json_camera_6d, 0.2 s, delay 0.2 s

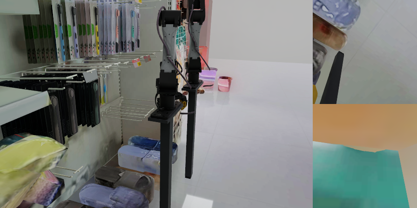R 61 -521 1612, -78 40 48, 37 -32 87, 94. L 86 31 1241, 12 93 36, 95 -20 22, 94. Camera 848, 0 -94 -33
{"right": {"position": [0.061, -0.521, 1.612], "rotation": [-0.506, -0.857, -0.097, 0.373, -0.320, 0.871], "gripper": 0.094}, "left": {"position": [0.086, 0.031, 1.241], "rotation": [-0.275, -0.314, 0.909, 0.954, -0.205, 0.218], "gripper": 0.094}}

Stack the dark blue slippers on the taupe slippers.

{"right": {"position": [0.061, -0.521, 1.612], "rotation": [-0.506, -0.857, -0.097, 0.373, -0.320, 0.871], "gripper": 0.094}, "left": {"position": [0.081, 0.068, 1.281], "rotation": [-0.392, -0.331, 0.858, 0.916, -0.233, 0.328], "gripper": 0.094}}
